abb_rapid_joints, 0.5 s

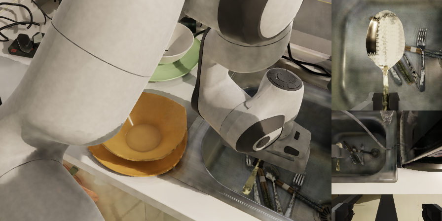R joints -1 -43 -1 -156 0 116 44, 330 -260 354, 5 1 -100, -2 -100 -1, 78. L joints -19 42 -1 -130 7 172 16, 470 68 -49, 2 -1 -100, 4 -100 1, 7. Camera -117 7 733, 59 32 -74, 49 -87 1
T_ROB_R: MoveAbsJ [-0.9,-43.3,-0.9,-155.9,0.1,115.9,44.5], vmax, fine, tool0;
T_ROB_R: g_MoveTo 78.0;
T_ROB_L: MoveAbsJ [-18.9,41.8,-1.0,-129.6,6.6,172.5,16.3], vmax, fine, tool0;
T_ROB_L: g_MoveTo 6.5;

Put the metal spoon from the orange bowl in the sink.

T_ROB_L: MoveAbsJ [-25.9,54.4,0.1,-115.5,5.9,171.7,10.6], vmax, fine, tool0;
T_ROB_L: g_MoveTo 1.4;
